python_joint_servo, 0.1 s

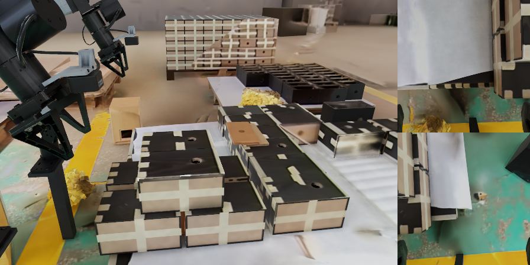R joints -13 76 99 -84 -6 -11, 273 -275 407, 48 -1 -88, -2 -100 0, 98. L joints 14 78 99 -85 5 11, 272 283 401, 45 2 -89, 3 -100 -1, 98. Camera 436 -736 613, 8 91 -41, 100 -9 0
right.servo_j([-0.234, 1.335, 1.729, -1.474, -0.103, -0.184])
right.gripper.move(0.098)
left.servo_j([0.240, 1.356, 1.727, -1.484, 0.087, 0.197])
left.gripper.move(0.098)

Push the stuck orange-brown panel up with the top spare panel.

left.servo_j([0.271, 1.363, 1.695, -1.439, 0.128, 0.201])
